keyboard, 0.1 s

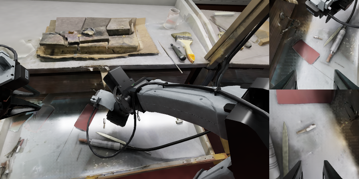R -25 519 244, -31 94 16, 32 -6 95, 26. L -233 359 203, 65 71 27, 39 -1 -92, 45. Camera 622, 8 81 58, 99 -10 0

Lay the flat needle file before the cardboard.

R> a5 f5 s2 q1 x1
